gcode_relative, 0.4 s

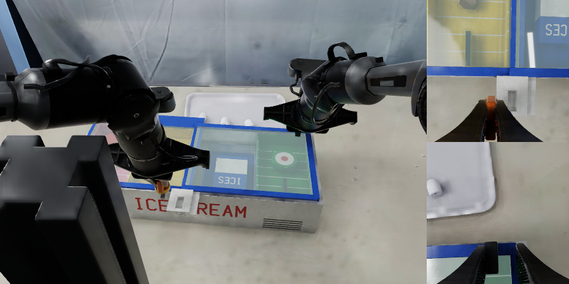R 433 -208 116, 57 -4 -82, -7 -100 0, 25. L 252 47 153, 32 -5 -95, -7 -100 3, 8. Camera -157 -48 592, 75 2 -66, 3 -100 0

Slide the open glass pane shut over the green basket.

T1 G91 G1 X0.3 Y0.3 Z0.3 A0.0 B0.0 C0.0 S23.5
T2 G91 G1 X-0.9 Y-17.9 Z-2.1 A0.0 B0.0 C0.0 S0.0
